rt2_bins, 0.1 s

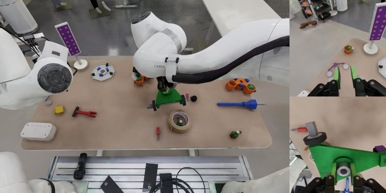R 423 -86 147, -8 -30 -95, 100 -6 -7, 30. L 433 403 283, 63 58 -52, 66 -75 -3, 26. Camera -10 -1 721, 56 2 -83, 0 -100 -2

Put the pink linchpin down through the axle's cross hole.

0 126 140 128 131 128 150 255 128 128 128 128 128 128 178
